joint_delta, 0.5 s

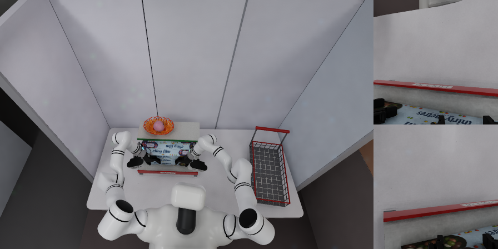R joints 73 111 -110 -40 -109 -70 33, 401 36 120, 3 40 -92, -3 92 40, 61. L joints -43 -99 73 53 128 96 -5, 396 201 122, 4 -41 -91, 0 91 -41, 62. Camera -151 11 1329, 57 1 -82, 5 -100 3

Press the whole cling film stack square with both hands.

R501500502499500507499501 L500500499503502494500500
